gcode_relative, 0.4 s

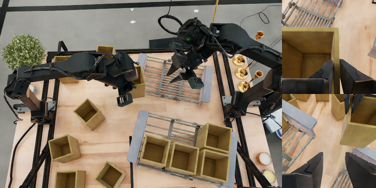R 42 -118 345, -23 61 -76, 94 33 -3, 25. L 41 22 279, 7 -56 -83, -99 -14 1, 6. Camera -288 1 1034, 36 -1 -93, -4 -100 0

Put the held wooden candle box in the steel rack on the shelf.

T1 G91 G1 X56.4 Y37.0 Z-7.2 A-1.1 B-1.5 C-16.3 S26.2
T2 G91 G1 X-7.4 Y-13.1 Z10.4 A-0.1 B0.3 C-6.5 S0.0
